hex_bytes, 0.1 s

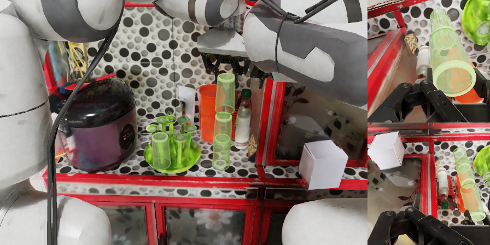R 207 331 653, 2 87 49, -100 -2 7, 87. L 116 421 875, 6 98 19, -95 0 31, 53. Camera 738, -1 54 84, 100 2 0

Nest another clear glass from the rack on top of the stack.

8008008008008008000118038047FB800800800DB7
